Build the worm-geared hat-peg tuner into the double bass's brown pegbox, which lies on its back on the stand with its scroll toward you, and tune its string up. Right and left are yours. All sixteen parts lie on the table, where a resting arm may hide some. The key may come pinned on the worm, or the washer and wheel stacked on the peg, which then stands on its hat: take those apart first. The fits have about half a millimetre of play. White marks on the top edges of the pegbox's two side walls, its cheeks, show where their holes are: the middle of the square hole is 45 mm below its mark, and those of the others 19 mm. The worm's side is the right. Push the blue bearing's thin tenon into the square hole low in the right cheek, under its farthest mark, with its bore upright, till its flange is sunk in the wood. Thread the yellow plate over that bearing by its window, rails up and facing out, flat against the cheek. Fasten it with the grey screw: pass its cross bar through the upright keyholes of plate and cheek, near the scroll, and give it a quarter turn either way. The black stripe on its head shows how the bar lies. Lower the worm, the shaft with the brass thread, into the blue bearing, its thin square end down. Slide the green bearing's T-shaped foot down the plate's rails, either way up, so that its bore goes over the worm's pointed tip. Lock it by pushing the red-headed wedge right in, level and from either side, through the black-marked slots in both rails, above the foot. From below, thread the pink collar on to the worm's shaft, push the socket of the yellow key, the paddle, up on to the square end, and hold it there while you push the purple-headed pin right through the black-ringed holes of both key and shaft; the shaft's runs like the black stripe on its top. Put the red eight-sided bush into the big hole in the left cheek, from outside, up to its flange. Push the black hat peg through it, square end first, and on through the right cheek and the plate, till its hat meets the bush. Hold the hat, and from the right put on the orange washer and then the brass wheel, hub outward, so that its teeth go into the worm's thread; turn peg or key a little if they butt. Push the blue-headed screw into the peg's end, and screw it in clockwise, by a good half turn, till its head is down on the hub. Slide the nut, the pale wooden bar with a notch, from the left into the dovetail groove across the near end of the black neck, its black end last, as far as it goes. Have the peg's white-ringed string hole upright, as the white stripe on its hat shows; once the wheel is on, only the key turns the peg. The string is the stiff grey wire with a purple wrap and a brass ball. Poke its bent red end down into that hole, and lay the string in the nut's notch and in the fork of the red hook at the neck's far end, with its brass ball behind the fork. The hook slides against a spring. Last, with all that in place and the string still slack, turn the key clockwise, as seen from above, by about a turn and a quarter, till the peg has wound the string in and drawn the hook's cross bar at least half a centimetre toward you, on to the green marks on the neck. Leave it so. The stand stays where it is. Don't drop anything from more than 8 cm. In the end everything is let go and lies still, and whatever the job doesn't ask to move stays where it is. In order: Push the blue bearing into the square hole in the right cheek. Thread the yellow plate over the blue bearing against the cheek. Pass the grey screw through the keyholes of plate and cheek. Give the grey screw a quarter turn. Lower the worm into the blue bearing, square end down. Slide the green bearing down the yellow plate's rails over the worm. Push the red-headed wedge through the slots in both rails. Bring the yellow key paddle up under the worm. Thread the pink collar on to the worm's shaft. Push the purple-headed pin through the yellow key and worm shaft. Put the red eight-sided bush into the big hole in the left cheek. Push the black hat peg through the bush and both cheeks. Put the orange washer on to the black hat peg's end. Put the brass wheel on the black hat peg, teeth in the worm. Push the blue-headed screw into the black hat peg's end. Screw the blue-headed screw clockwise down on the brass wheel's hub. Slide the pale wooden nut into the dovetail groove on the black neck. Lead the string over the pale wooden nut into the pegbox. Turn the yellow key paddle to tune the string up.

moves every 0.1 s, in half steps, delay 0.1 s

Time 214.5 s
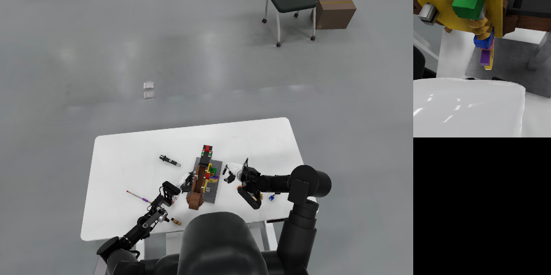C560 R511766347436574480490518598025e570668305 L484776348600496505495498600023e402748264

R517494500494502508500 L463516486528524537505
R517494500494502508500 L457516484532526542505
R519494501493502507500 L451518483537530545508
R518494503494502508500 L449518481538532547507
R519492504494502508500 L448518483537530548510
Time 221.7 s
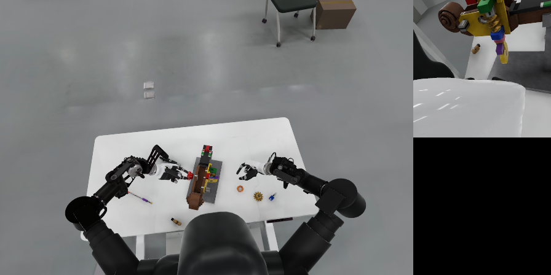C560 R528758345417544465481537591025e592671293 L469753344593512466516570570038e391698290

hold
hold
L507502500501498498490
L511504498501496496490
L510502497
Le500488500
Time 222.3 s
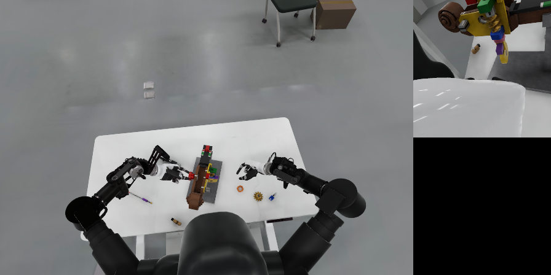C560 R528758345417544465481537591025e592671293 L471753344594511467516569570038e391698290

Le502488501
L500496503
L500494503
L500496503
hold
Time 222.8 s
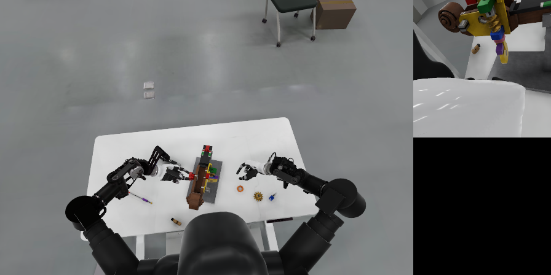C560 R528758345417544465481537591025e592671293 L471753344594511468516569570038e391697290

hold
L508500499
L518500495
L521500495
L520498497e512474511
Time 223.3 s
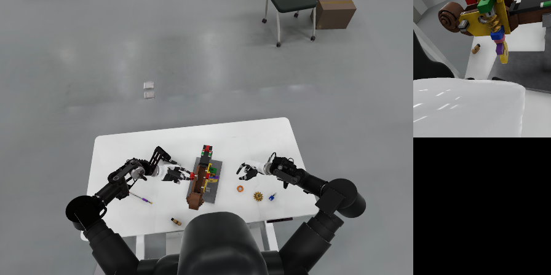C560 R528758345417544465481537591025e592671293 L473753344594511468516569570038e392697290

L514500498e511474508
L506498499
hold
hold
hold
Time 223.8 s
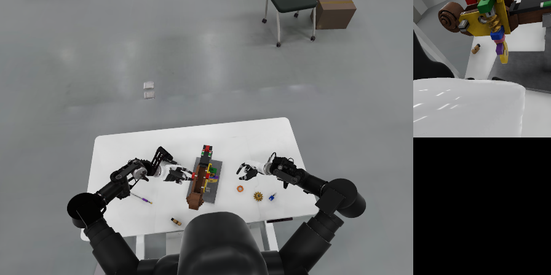C560 R528758345417544465481537591025e592671293 L474753343594511468516569570038e393694291

L503500500500500500522
L503500500500500500522
L503500500500500500515
L499500502500500500505
hold
hold
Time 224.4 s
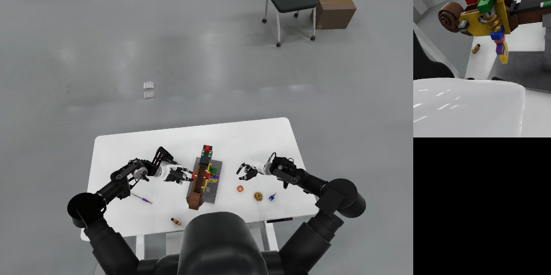C560 R528758345417544465481537591025e592671293 L475753343594511468516569570051e393694291

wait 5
L469498512503502502500
L438498525505502503500
L429526545519510521496
L438552557533522536500e532486527
L456558562541528539500e543490536
L458560563546530542500
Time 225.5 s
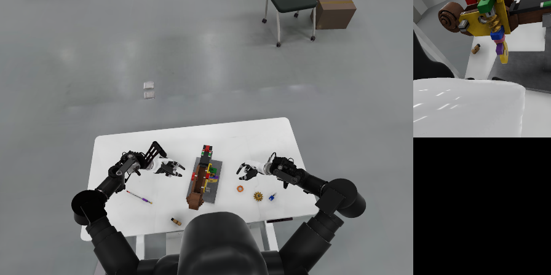C560 R528758345417544465481537591025e592671293 L461760353586533461514558580051e396693294

L460564560545530544491
L460564560543530543491
L460564560543530543492
L457568560543530543495
L460568557542530542493
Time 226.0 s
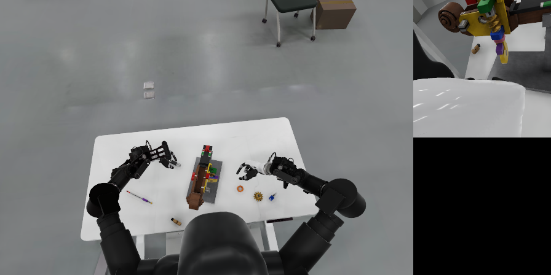C560 R528758345417544465481537591025e592671293 L448776370552579466521527594040e405696300

L460568553540530540495
L466560545535526534500
L470556540531522532500
L474548533528520527500
L480542528521518522500
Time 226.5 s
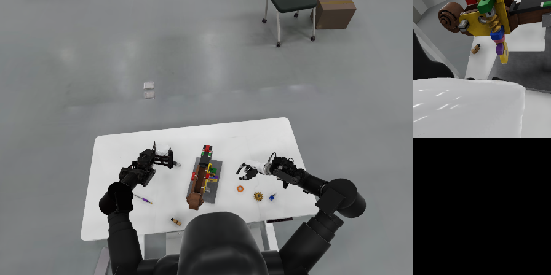C560 R528758345417544465481537591026e592671293 L438791384516598490538504592034e412704303

L488526514511510512500
L500512500
hold
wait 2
L501518498
L502532497
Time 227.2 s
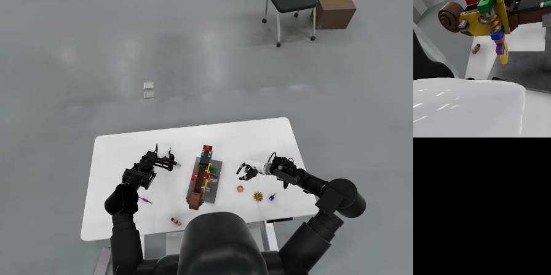C560 R528758345417544465481537591026e592671293 L436795387508600496543500590034e415710304

L502538497
L502536497
L502528497
L502522497
L500512500
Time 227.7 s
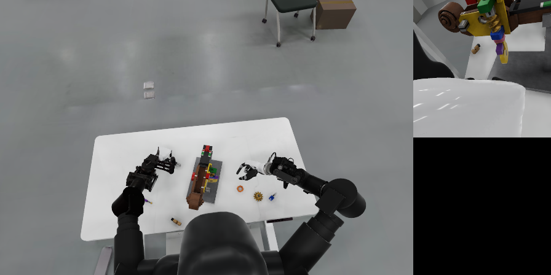C560 R528758345417544465481537591026e592671293 L436803386508600496544500590034e419716303

L500506500
L500502500500500500468
L501500498500500500468
L500500497500500500487
L498500499500498500487
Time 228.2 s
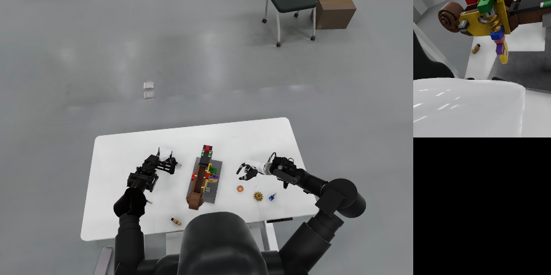C560 R528758345417544465481537591026e592671293 L437804386508600496544500590017e420718303

L497500500500498500487
hold
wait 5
L497474498
L492450494500496500490
L463452476502480501490
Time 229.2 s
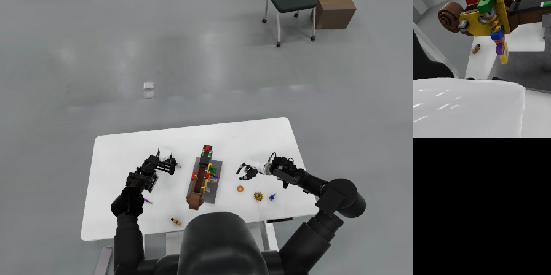C560 R528758345417544465481537591026e592671293 L436802385508600495543501590017e417715303

L440472453502466501490
L430492436500460500490
L430496436500460500490
L435500439500464500490
L442500447501468498490
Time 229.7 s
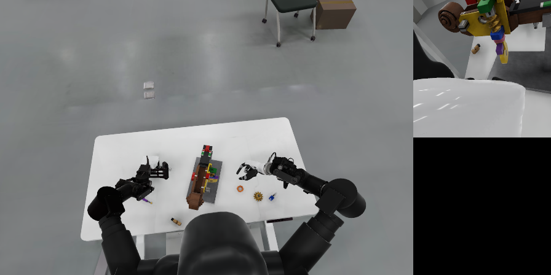C560 R528758345417544465481537591026e592671293 L422798372508600498513501599017e403703299

L451500455500472500490
L456502459500474500490
L477500477500486500490
L493500493
hold
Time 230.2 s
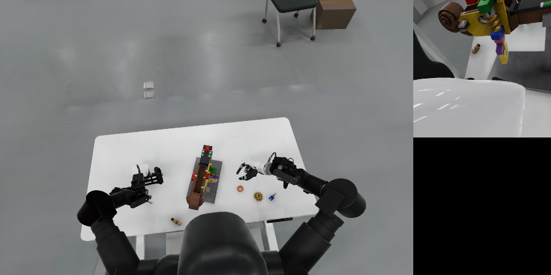C560 R528758345417544465481537591026e592671293 L412798362509600500492501600017e397701295

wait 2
L499514502503500500490
L498530503508498499490
L501534498
L505528496
L506514502
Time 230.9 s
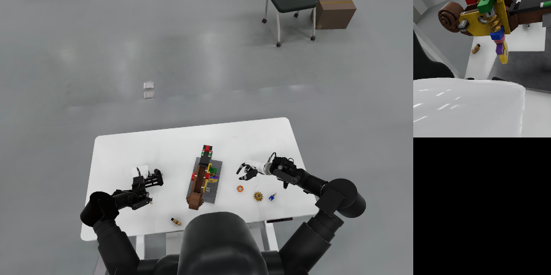C560 R528758345417544465481537591026e592671293 L411803363509600504490497599017e398705295

L506506502e508500506
L506500502
L506500502
L506500502
L504500501
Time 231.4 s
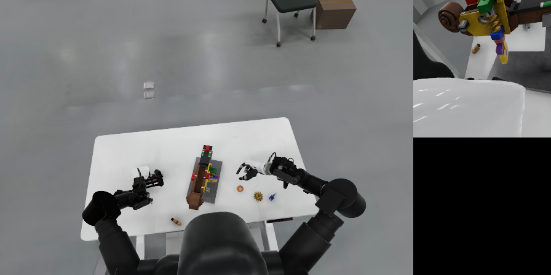C560 R528758345417544465481537591026e592671293 L411804363509600504491497600017e399705296

hold
hold
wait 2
L500500500500500500521
L500500500500500500521
L500500500500500500513
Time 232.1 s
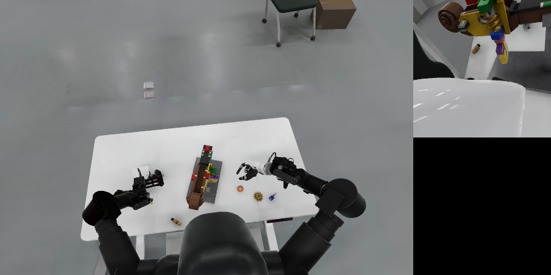C560 R528758345417544465481537591026e592671293 L411804363509600504491497600023e399705296

hold
hold
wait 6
L500480500
L500460500
L493448503
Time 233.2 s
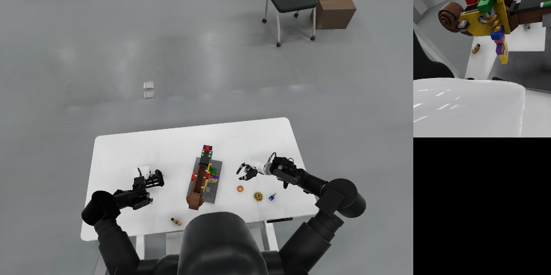C560 R528758345417544465481537591026e592671293 L413802362510599503492497600030e399704296

L489448502
L490468503
L492488501e503484502
L494498498e507492505
hold
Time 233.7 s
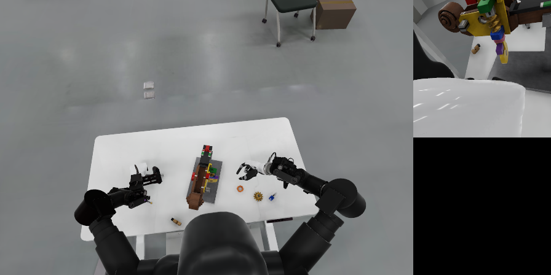C560 R528758345417544465481537591026e592671293 L411794363509600504491497600030e397697295

hold
hold
hold
L487502498499500487500
L476504495500502473500
L453502494501498464500
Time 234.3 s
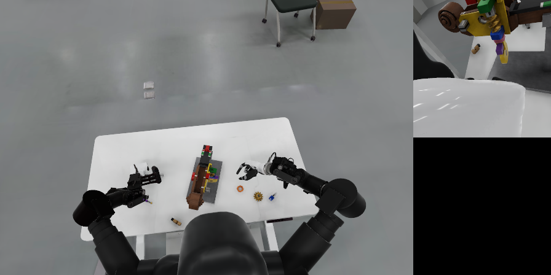C560 R528758345417544465481537591026e592671293 L412794363516599503493498600030e395697293

L447504495502496460500
L445504495502496462500
L450506491501498464500
L456506493500498468500
L460506494500498476500
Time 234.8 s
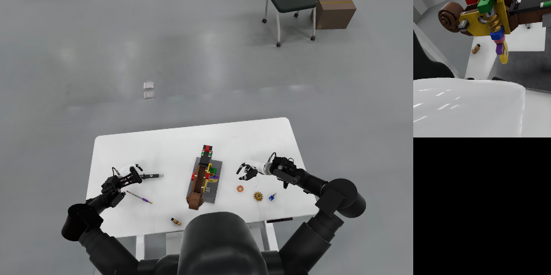C560 R528758345417544465481537591026e592671293 L402794362550586504493499600030e386702284

L476504495499498487500
L490504498
hold
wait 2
L504516501
L509530501
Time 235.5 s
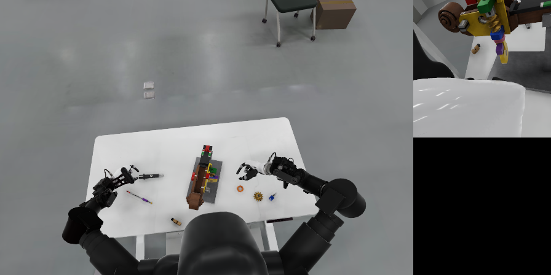C560 R528758345417544465481537591026e592671293 L398795361557582505492500600030e386706282

L511536498
L510532500
L507526500
L507520500
L503510500
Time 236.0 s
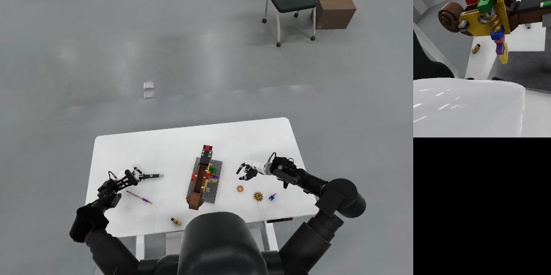C560 R528758345417544465481537591026e592671293 L400802361557582504492500600030e388711284

hold
L499500502500500500468
L499500502500500500468
L500500500500500500484
L500500500500500500484
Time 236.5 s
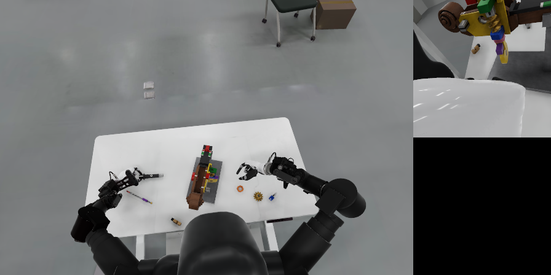C560 R528758345417544465481537591026e592671293 L401803361557582504492500600019e389712284

L500500500500500500484
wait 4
L498472499
L497446498
L515428496502504497490
L541426490502506494490
L560422484499508492490
L568418484499510492490
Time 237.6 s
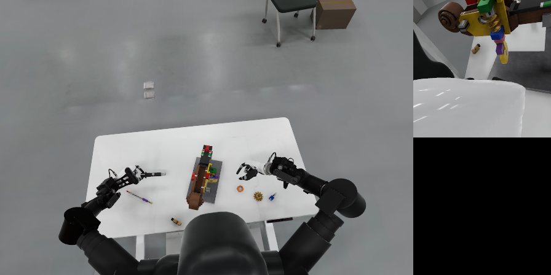C560 R528758345417544465481537591026e592671293 L408789359561579502496501600019e384701281

L565424485500512493490
L562430485500512493490
L554440486499510494490
L549444490500508497490
L525468496
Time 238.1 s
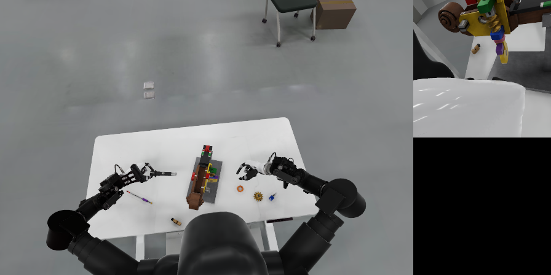C560 R528758345417544465481537591026e592671293 L425773354566575494506503600019e382691276

L506486502
L494500501
L496500499
hold
hold
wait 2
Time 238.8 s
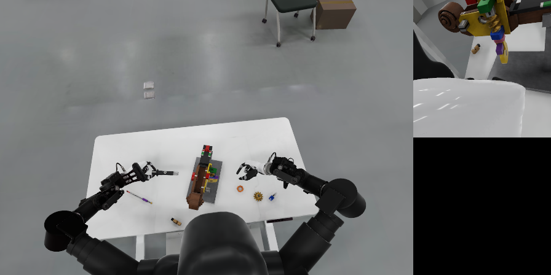C560 R528758345417544465481537591026e592671293 L427769354566575494507502600019e382688275

hold
L522480493502506501490
L544460490502512501490
L560442488503516502490
L562436488503516502490
L558442487504514501490
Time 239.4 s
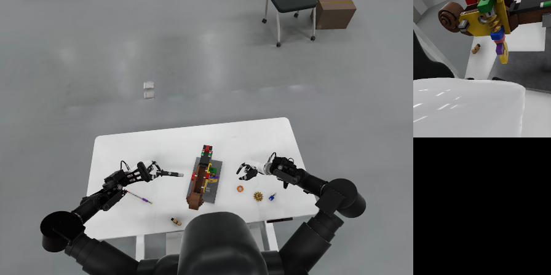C560 R528758345417544465481537591026e592671293 L434764352564576489514502599019e382686274

L549450490504512501490
L526472494502506501490
L509488501
hold
hold
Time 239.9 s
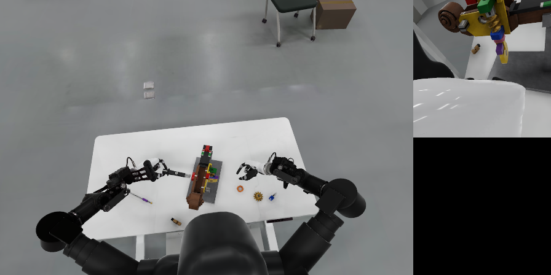C560 R528758345417544465481537591026e592671293 L443754349562577485522501598019e382682274

hold
L504500501496500499490
L507500500491502499490
L512500501
L512498501
L507500500
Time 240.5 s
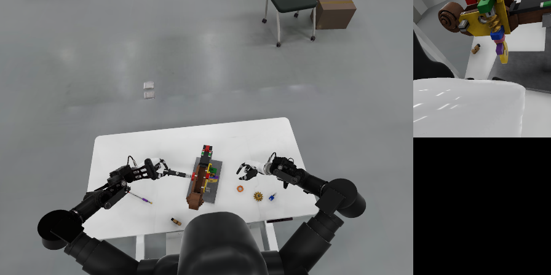C560 R528758345417544465481537591026e592671293 L444754349563576482523504597019e383682275

L504498501
hold
hold
L508500499
L516500499
L517500497
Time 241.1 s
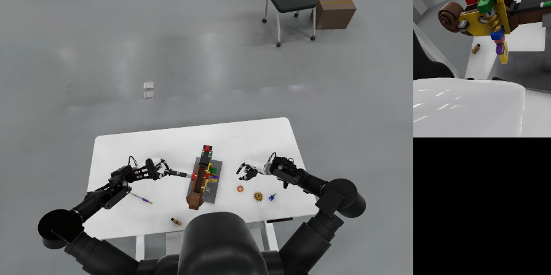C560 R528758345417544465481537591026e592671293 L445754349563576482523504597019e383682275

L515498496
L508498499
L504498501
hold
hold
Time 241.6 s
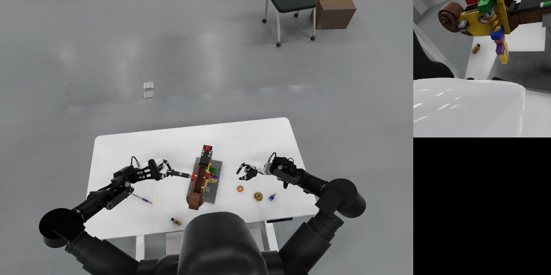C560 R528758345417544465481537591026e592671293 L448754348563576482523504597019e384682276

hold
L513500499
L525500496
L534500490
L536500491
L539500490
L539500490
